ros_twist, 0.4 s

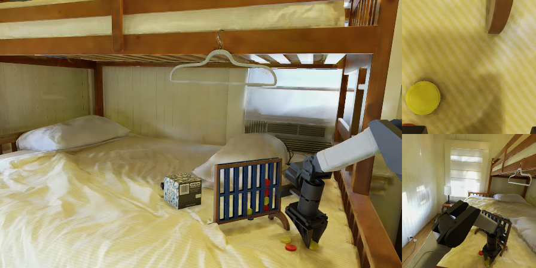R 401 -179 11, 16 -12 -98, -33 -94 7, 28. Camera 106 600 482, 70 -69 -19, -70 -72 3

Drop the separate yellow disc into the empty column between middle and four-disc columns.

twist: {linear: {x: 0.007, y: 0.014, z: 0.089}, angular: {x: -0.08, y: -0.24, z: 0.00}}
gripper: {position: 0.021}
